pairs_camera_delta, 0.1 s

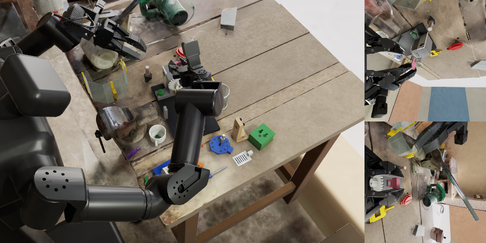R -18 -209 1353, -34 -41 85, 92 -32 21, 30. L -144 -241 1325, 83 39 39, 55 -50 -67, 36. Camera 1211, 0 -55 -84

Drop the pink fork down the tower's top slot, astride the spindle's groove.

R: position x=-5 y=+2 z=+12 rotation rx=-0.3 ry=-0.1 rz=-0.1 grip=-30 | L: position x=-6 y=-5 z=+2 rotation rx=+3.0 ry=+0.5 rz=-0.9 grip=+1
